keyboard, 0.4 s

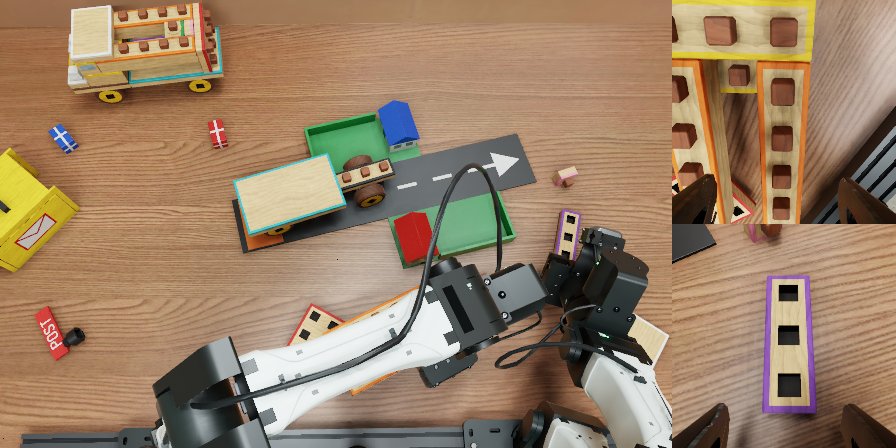R 370 854 242, 20 70 68, 96 0 -28, 56. L 119 763 106, -1 100 2, 45 2 -89, 60. Camera 899, 0 94 34, 100 0 0

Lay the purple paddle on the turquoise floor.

R> d4 f8 w11 x1
